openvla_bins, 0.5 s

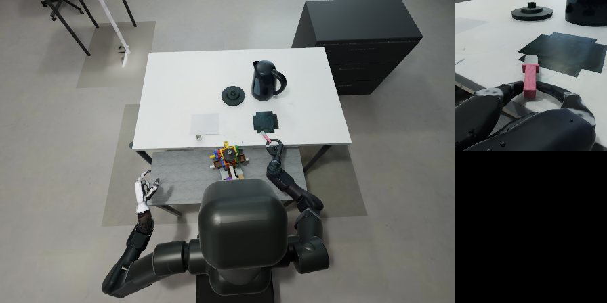R 240 -62 1198, -52 -61 60, 84 -48 24, 12, tips 0 103 165, -2 139 179, -10 98 117, -31 99 119, -48 100 120. L -343 115 972, 69 -67 27, -67 -73 -12, 44, tips -7 107 159, -6 174 167, 8 110 110, 33 113 109, 41 114 111. Camera 1092, -2 -40 -92

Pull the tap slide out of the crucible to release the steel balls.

126 130 131 128 128 128 0 128 128 128 128 128 128 128 128 128 128 128 128 128 128 128 128 128 128 128 128 128 145 128 128 128 128 128 128 128 128 128 128 128 128 128 128 128
